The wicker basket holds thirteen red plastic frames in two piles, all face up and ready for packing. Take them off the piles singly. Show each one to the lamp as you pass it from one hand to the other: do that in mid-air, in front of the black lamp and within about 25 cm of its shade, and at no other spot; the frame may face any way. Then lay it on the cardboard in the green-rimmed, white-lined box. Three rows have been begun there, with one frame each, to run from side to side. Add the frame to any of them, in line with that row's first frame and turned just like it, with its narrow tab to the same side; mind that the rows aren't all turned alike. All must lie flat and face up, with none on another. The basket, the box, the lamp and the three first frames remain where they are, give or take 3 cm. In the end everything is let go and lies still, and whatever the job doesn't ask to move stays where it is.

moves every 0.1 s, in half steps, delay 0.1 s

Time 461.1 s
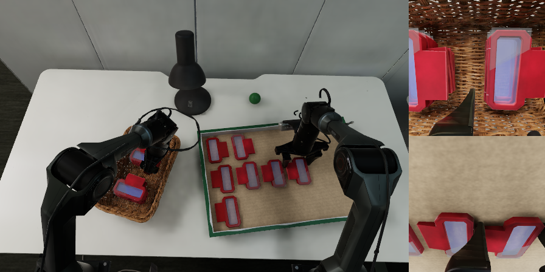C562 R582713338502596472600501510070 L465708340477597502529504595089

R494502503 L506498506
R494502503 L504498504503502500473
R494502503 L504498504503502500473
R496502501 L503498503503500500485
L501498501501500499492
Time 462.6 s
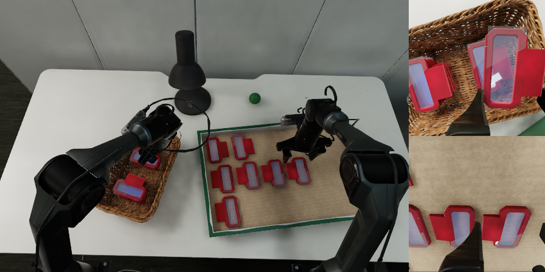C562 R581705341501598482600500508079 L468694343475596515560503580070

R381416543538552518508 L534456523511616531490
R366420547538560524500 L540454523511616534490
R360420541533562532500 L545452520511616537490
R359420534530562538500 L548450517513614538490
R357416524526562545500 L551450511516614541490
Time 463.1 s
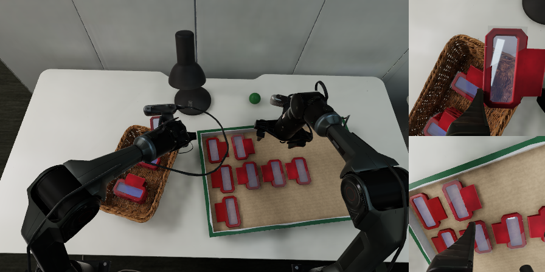C562 R556689348487599508596514475089 L475686347477589540597519513070

R356414517523562551500 L555450507516612544490
R356414506516562558500 L559448503518610547490
R359418497511562562500 L564446498520608548490
R377426490506554559500 L558450496520596545490
R394432487502546555500 L554454491518586541490
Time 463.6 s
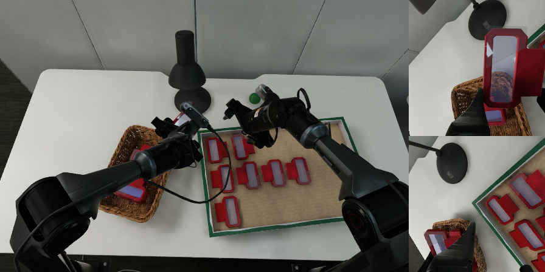C562 R523673350461586534561552440089 L487677348493578562564551443070

R424446489500534542500 L540464491516564530490
R442456490499528535500 L530472493513546521490
R469470494499516521500 L517480497509526511490
R486480500500508511500 L507486499506512506490
R499488501 L503488500
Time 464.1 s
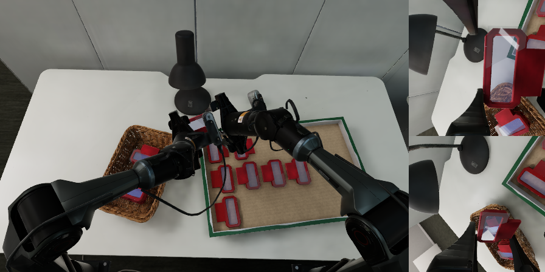C562 R512667348451577541538561431089 L493673347501574568536563431070

R501490501 L501488499
R501490501 L501490499
R501490501 L501490499
R501490501 L500492500
R501494501 L500494500
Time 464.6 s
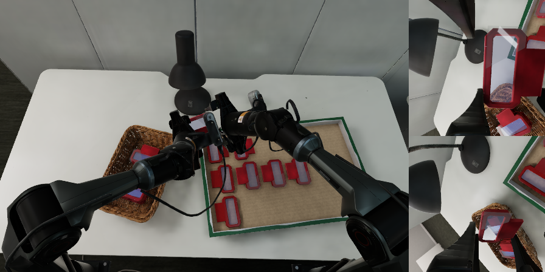C562 R512666348450576541537562430089 L493672347501573568535564431070

R501496501
hold
hold
hold
R484512507
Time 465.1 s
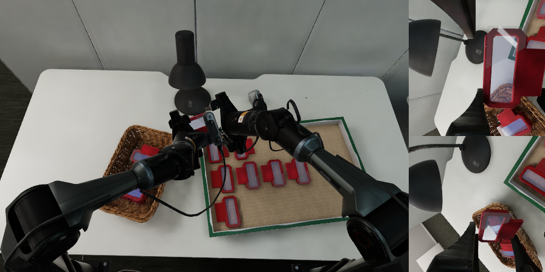C562 R512666348450576542537562431089 L493672347502573569535564431070

R470526513499500504500
R460538517499500507500
R455546517499500507500
R467534513
R480520509
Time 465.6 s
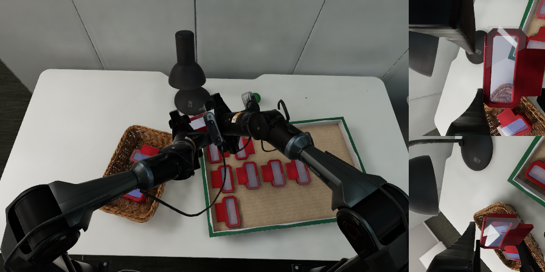C562 R506671351448575541535562430089 L493672347502573569535564431070

R490508504
R492504503
R493504501
R493506501
R496506501500500500473
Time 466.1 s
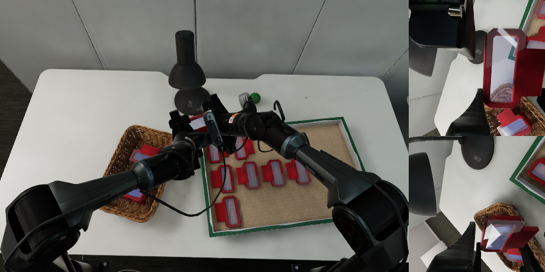C562 R505671351447574541534563430089 L493672347502573569535564431070

R497504500500500500473
R499502501500500500484
R499500501500500500493
R500500500500500500493
R500502500500500500493
L500500500500500500521
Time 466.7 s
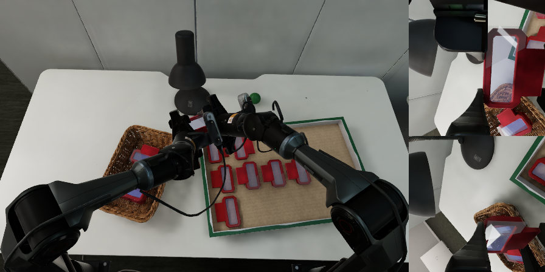C562 R505672351447574541534563430070 L493672347502573569535564431070

L500498497499500499521
L500486486500500500513
L499476476
R510504504503492492490 L484480470493480490500
R520508511503484483490 L469490472487460479500
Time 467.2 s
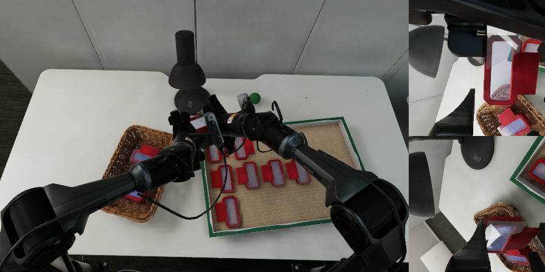C562 R505672351448574541535563431070 L494668345504572569535564432089

R544520521507470467490 L450518487479430465500
R567534527508458452490 L443538503476410453500
R605552534508442438490 L441548511477396449500
R629566538506432426490 L435560514477388449500
R649574532500426426490 L438562509479386453500
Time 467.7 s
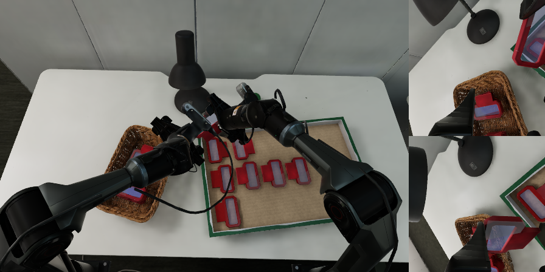C562 R514677356457584533566554448070 L485672343492580559578542454089

R657576527494424426490 L441562506480384455500
R660574515487426434490 L445560502483384458500
R658570508482428439490 L446558497484384459500
R639556500480440452490 L449556494486382463500
R619546494480450460490 L452556492486382466500
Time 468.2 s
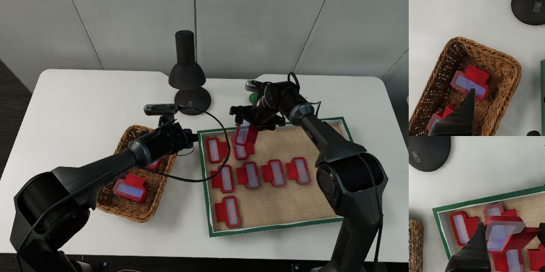C562 R543692362484598514598517491070 L475683344480590538597512523089

R596534491482462470490 L456554487486380469500
R583526490483468477490 L460552486486380472500
R558514490487482484490 L466556486487390479500
R537506491493492490490 L472560486487402484500
R521500493494498494490 L480560489490432490500
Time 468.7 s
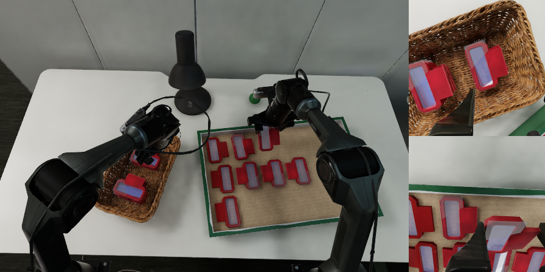C562 R559698362498600504599502514070 L467693342478597513548499587089

R516500493496500496490 L487556490492458494500
R513500493 L492540494494480497500
R513500493 L494528497496490499500
R510500493 L496518496496494499500
R508500497 L496516496496494501500
